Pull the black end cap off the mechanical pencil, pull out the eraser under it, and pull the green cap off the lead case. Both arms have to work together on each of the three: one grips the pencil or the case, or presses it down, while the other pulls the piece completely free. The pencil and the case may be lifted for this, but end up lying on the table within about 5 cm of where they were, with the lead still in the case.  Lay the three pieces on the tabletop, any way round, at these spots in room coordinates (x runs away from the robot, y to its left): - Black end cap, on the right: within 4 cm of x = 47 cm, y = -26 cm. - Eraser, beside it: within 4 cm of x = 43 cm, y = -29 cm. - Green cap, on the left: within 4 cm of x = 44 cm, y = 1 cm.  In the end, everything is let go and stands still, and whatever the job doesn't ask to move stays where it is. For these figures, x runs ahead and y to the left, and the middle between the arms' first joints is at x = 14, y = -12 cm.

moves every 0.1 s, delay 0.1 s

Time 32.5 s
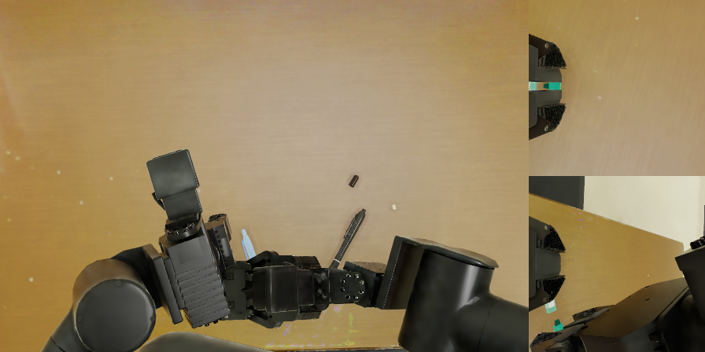C579 R480751256420559498496498600000e599668227 L478751279491595530595500530009e431679196

R510512497499501496500
R510512497499500496500
R510512497499500496500
R510512497499501497500
R507506497499501497500 L494491502
R505499497499501496500 L488482505
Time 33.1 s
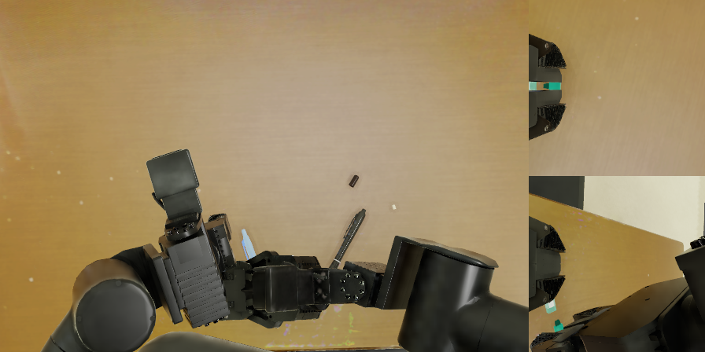C579 R480751256420560498496498600000e600668227 L477750279491595530596500530009e430679196

R505486498499500497500 L478485510
R503472499 L473492512
R513472504 L475504510
R526480507 L482513508
R530489507 L486516504
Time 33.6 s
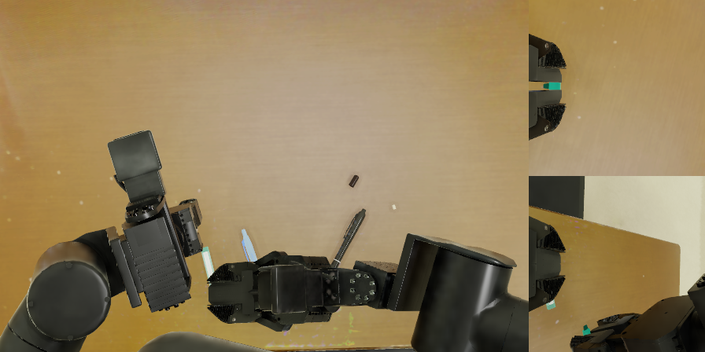C579 R485743256422562497496500600000e605664227 L468746284492595530596499530009e425678198

R529490506500503500500 L491513503
R531490505499505500500 L496512501499500501491
R530493505500504499500 L498510500
R529493506500505499500e517484487 L500506499
R532493506500506499500e518481485 L501502499
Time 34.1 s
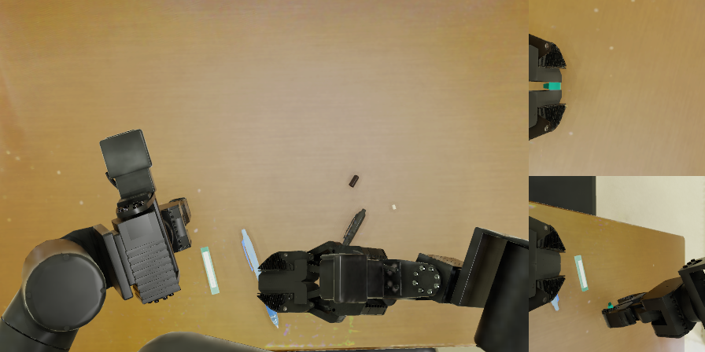C579 R501739259422563501501500600000e616654224 L464752285490595529596501529009e423678199

R530494505500506499500 L501501499
R530494505500506499500 L501501499
R532493505500506500500 L501501499
R531495505500505499500 L501501499
R529496505499505499500
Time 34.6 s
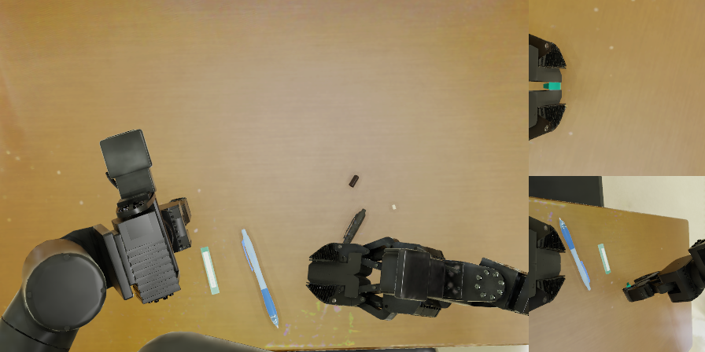C579 R517736263424564510512499599000e624643219 L464752285490595529596501529009e423678199

R527496505499506499500
R525497505500505499500
R520497502500503499500
R517498502500503499500
R513499502500504500500
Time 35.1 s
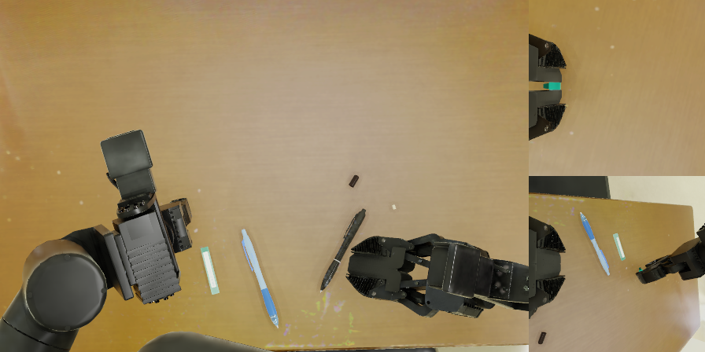C579 R530734265426565516520500598000e629634218 L464752285491595529596500529009e423678199

R511499502500503500500
R510500501499502499500
R508499502500502499500
R507499502500502500500
R507498501500502500500
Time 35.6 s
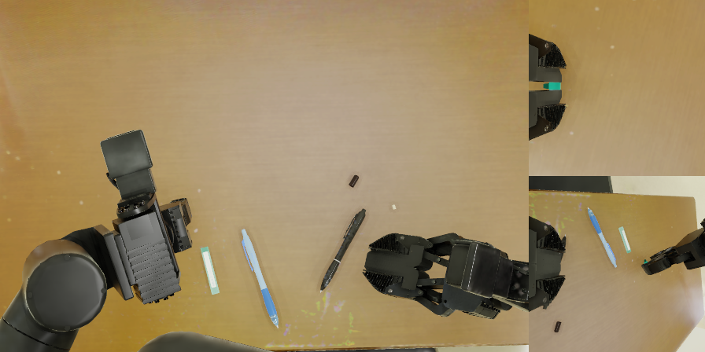C579 R534734266427566518524499597000e630631217 L464752285491595529596500529009e423678199

R508499501
R505499500
R501500500
R501500501
hold
